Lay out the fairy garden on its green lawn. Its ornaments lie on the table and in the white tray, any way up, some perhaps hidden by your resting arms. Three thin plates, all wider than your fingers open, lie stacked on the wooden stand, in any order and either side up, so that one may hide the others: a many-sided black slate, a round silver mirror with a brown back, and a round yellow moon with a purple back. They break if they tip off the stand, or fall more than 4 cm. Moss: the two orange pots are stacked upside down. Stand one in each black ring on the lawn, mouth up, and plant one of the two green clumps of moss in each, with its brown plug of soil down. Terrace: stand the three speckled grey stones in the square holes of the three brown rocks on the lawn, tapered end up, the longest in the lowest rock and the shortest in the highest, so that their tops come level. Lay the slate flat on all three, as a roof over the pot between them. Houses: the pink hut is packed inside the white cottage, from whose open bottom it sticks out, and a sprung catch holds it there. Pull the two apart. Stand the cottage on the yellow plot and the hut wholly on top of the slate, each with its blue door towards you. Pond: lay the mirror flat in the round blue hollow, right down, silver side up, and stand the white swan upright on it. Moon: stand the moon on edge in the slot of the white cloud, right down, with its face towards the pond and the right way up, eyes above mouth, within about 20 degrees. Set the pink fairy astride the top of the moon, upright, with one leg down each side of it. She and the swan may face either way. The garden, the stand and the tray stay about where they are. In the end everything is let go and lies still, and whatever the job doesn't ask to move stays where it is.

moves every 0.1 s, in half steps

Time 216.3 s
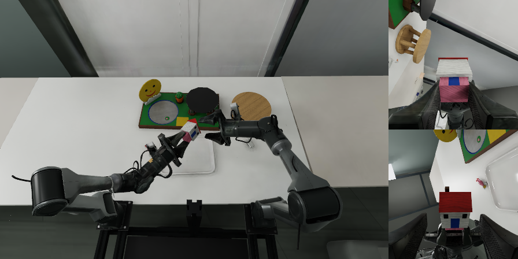C559 R507663349412540526532590471073 L490667343567497574467409526038

R503496506 L500476500503500492490
R502496504 L500480500501500494490
L500486500
L500492500
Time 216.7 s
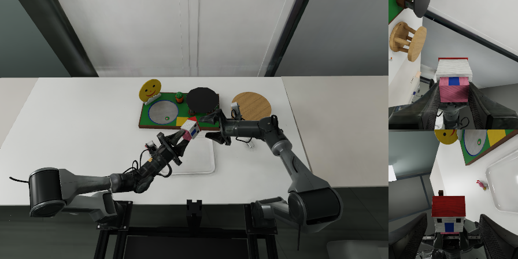C559 R508663350412540528532591472073 L490664343567494574465410525038

hold
hold
hold
R485502507500494502500
R475502516500488504500
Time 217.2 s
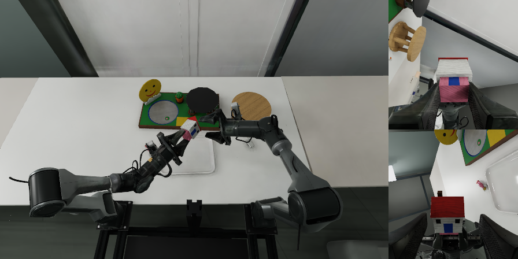C559 R508663350412540528532590472073 L490664343567494574464410525038

R468502521500486504500
R469498515501486506500
R471498509501490506500
R474498504500492504500
